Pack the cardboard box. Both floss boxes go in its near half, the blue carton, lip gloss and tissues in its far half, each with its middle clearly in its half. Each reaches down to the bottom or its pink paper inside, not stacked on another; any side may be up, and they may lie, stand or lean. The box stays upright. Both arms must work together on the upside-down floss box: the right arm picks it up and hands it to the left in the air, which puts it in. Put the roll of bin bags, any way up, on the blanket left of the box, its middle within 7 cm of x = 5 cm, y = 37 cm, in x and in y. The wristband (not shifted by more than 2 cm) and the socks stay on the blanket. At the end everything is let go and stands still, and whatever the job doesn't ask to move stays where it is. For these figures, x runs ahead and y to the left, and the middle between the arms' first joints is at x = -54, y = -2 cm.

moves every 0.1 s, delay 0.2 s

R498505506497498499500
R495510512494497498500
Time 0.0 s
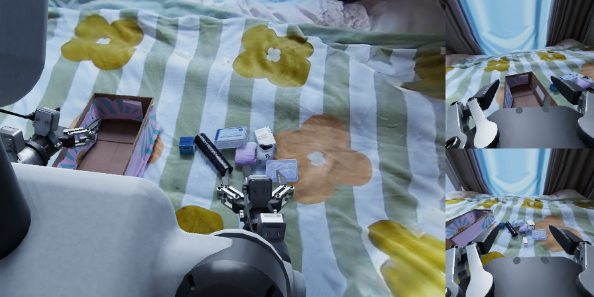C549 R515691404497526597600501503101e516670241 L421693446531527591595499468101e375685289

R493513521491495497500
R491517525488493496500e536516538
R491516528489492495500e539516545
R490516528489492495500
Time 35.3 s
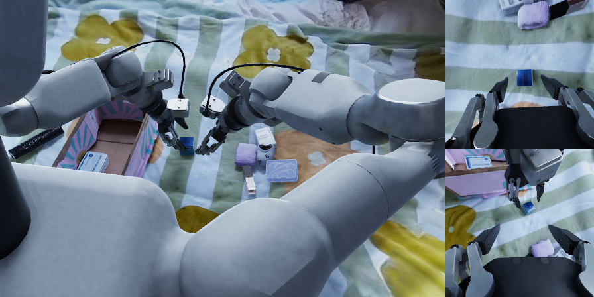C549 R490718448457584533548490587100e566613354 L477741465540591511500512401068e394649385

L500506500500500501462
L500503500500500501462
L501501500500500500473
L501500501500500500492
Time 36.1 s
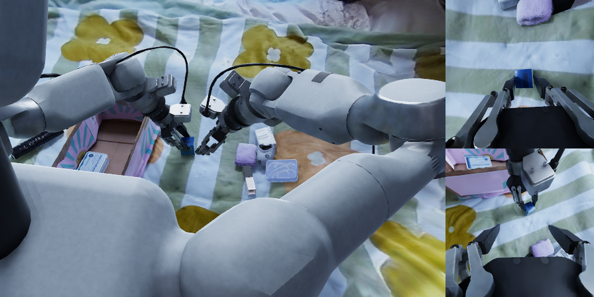C549 R490718448457584533548490587100e566613354 L478744465540591511500512401037e396649386

L501469502
L503461502
L504464502
L504470502
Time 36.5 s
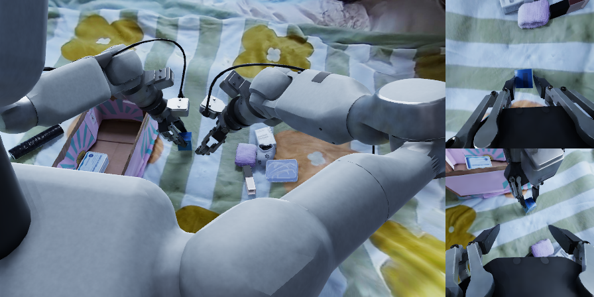C549 R490718448457584533548490587100e566613354 L476735465539592511500511401037e392647387

L503483500
L502491501
L501496500
L501497500
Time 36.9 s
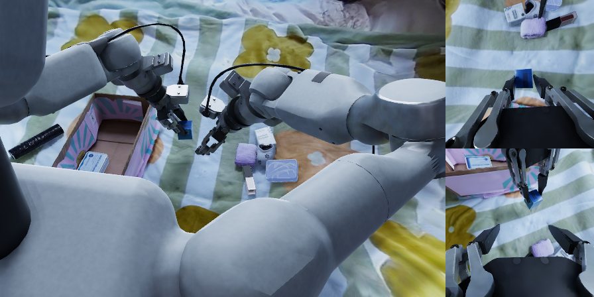C549 R490718448457584533548490587100e566613354 L477729465539591511500512401037e389645388

L502497500
L502497500
L501497501
L501498501
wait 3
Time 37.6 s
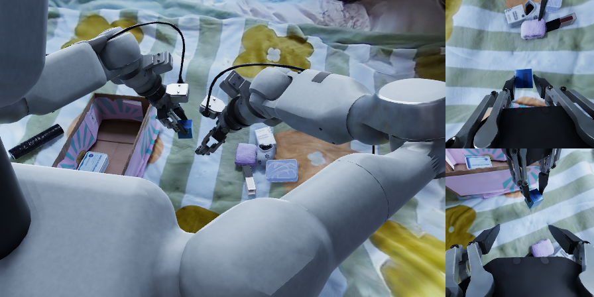C549 R490718448457584533548490587100e566613354 L477728466540591511500512401037e389644388

R504501502499503500500 L493493502501495501490
R509502505499506500500 L486486504502491502490
R512503507499508499500 L480479505503487502490
R513505506499508499500 L478477504503485502490
R507503504499505500500 L486483502502490501490
R511504505499507499500 L478484506504490505490e479416524
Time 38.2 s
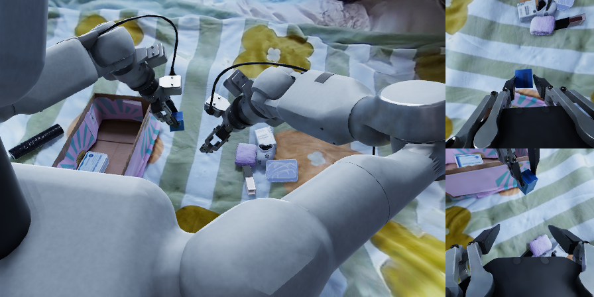C549 R494719450461585536556490583100e567614354 L471720468536591519519513403037e381639389

R515504508499509499500 L468482508505486508490e488404522
R510503505499506500500 L466488508504489507490e493428513
R511504506499507499492 L460491509504487507490e494444506
R515504508498510499492e498497503 L458492510504485507490
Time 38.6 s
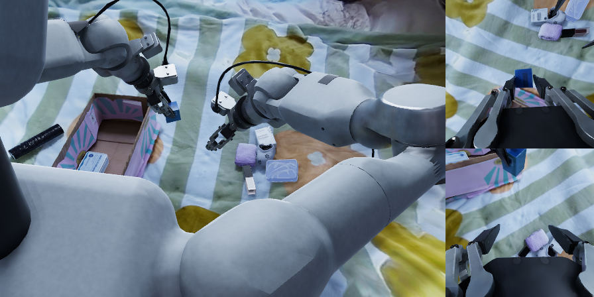C549 R499721452465585539563491577100e567614353 L466714469531591527532517407037e374617394

R518505509498511499494e498496503 L462495508503485506490
R519505510499511498500 L465498508503485504490e497477499
R518505510499511498492 L463503508504484504490
R516506509498510499492 L462506509504484505490
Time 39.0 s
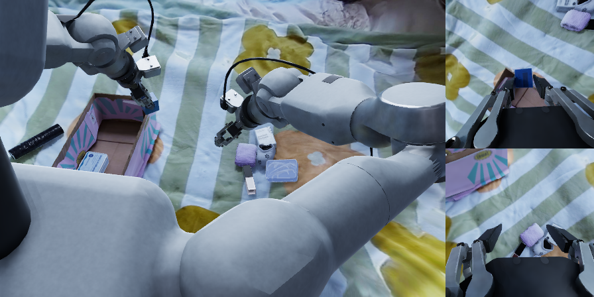C549 R507722456473587542574491567093e567614354 L451711473517591537552523418037e372604395

R516506509498511499494 L468515505502484503490e500502500
R517505510498511499500e494496507 L471520505502484503490
R516506509498510499490e493493509 L471525505503484504490
R519504511499510498490 L474527505503484504490
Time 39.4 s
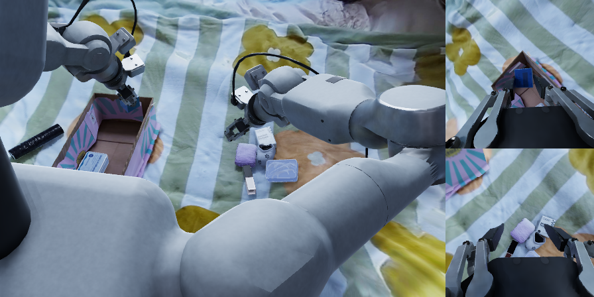C549 R513724459480588543582491556085e566615354 L439714477505590543567529431037e371603394

R519505510499511498492 L477529503502485503490e517511505
R518506510499511498500 L478529505502485503490e520508505
R514506508498510499500e491496509 L478527506502489504490
R512504507498508499500e491493510 L484526504502493502490
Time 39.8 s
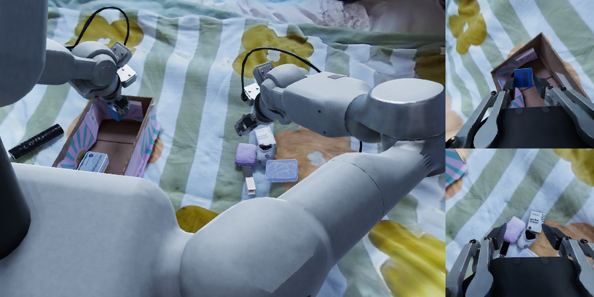C549 R522726464490589544591490541075e563614357 L429725479490588546580535452037e376609395

R513502508500506498500 L488524500501495502490
R507501504500504499500 L492515499500497502490e512502502
R504503502499503500500e494493506 L497512500e512498503
R503503502499503500500e492491508 L496509503
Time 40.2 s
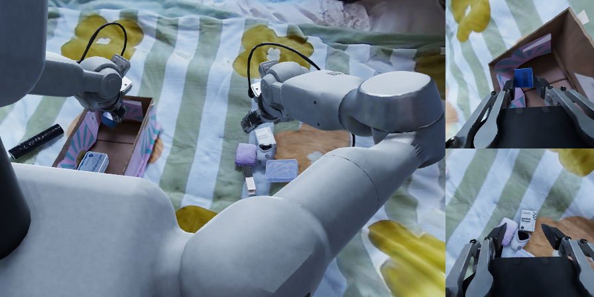C549 R527727466495590543594489533075e561614359 L425733480485587547583537458037e380614396

R506501504500503499500 L495510502
R506500504500503499500 L496511499
R503501503500503499500 L498511498
R502502502e493493507 L498510499
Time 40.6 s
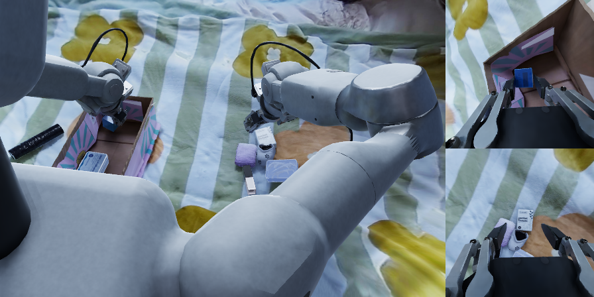C549 R529728467497590543595489528075e559611361 L424737481484587547583537459037e383614397

R501503501499502500500e492491508 L498510499e508501501
R503501502 L497508500e508499502
R502499502 L497504501500500501516
L497501502501499500516
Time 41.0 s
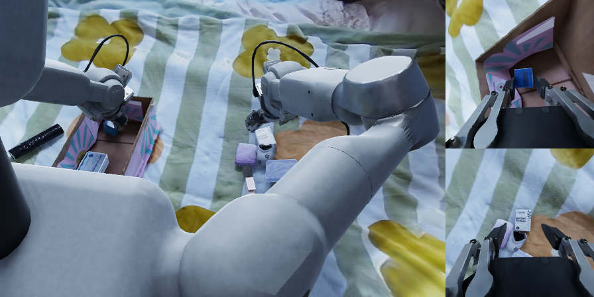C549 R530729468499591542596489526075e558610363 L425741480484587546583537458037e385615397

Re496494504 L498500501501499500513
Re496494504 L498501499
L498501499
R498500500 L498501499
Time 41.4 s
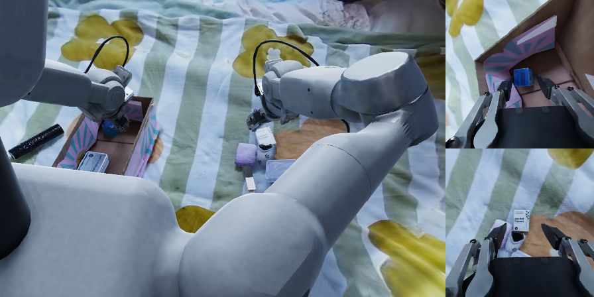C549 R531729468499591542596489525075e557609364 L424740481484587547584537460052e386615397

L498501499
hold
hold
hold
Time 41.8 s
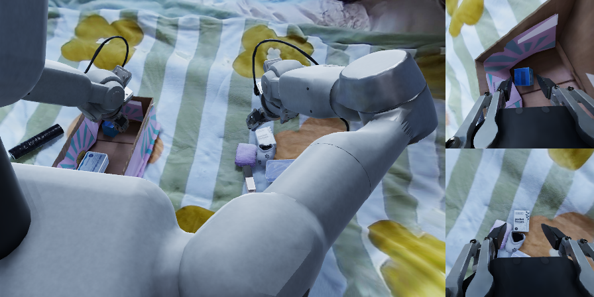C549 R531728468499591543596489525075e557608364 L424740481484587547584537460052e386615397

hold
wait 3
R499508502496501499500 L502489496500501500500
R498517504492502499500 L504477492500502499500
R500523507494502499500 L509467489501507494500
